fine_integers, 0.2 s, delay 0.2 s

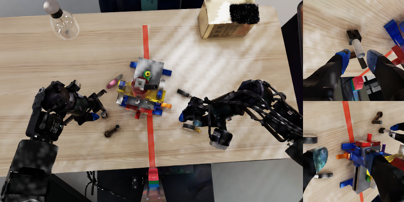R 225 -113 145, -16 64 -75, 17 77 62, 50. L 276 158 49, -9 -40 -91, 52 -80 30, 25. Camera 154 1 750, 22 -2 -98, -5 -100 1
22513,-11257,14480,-1597,-27580,-9945,4958,27557,15809,4939,26635,7180,-2685,2495

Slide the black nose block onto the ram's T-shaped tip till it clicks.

22522,-11272,14462,-1619,-27582,-9930,4964,27542,15612,4713,26614,7190,-2694,0
